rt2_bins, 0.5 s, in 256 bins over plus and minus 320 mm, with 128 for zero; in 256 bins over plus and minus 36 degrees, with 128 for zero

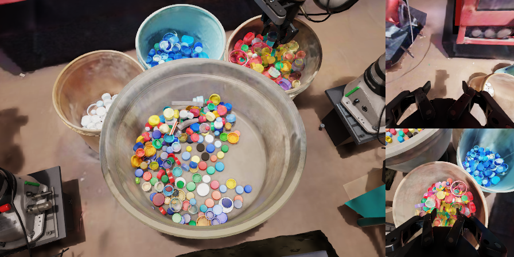R 228 -301 407, -2 16 -99, 98 20 1, 60. L 348 691 596, 48 3 -88, 2 -100 -3, 89. Camera -312 135 1101, 40 -12 -91, -29 -96 0

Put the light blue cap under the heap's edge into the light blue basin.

0 115 146 162 133 128 90 84 128 128 128 128 128 128 0
